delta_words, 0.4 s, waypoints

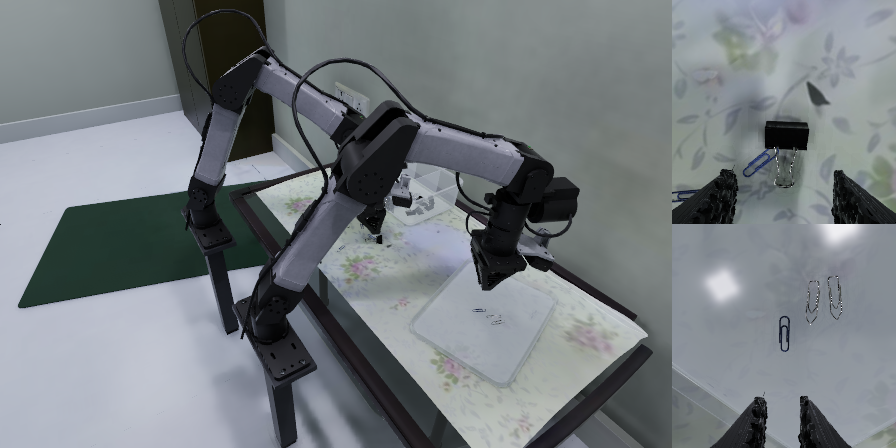R 287 545 553, -1 100 0, 6 0 -100, 17. L 96 581 784, 24 97 -1, -3 0 -100, 45. Camera 631, 0 59 80, 100 0 0

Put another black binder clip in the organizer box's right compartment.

R right 0 tipright 1 open 1 L right 15 down 26 near 2 tipaway 0 open 1
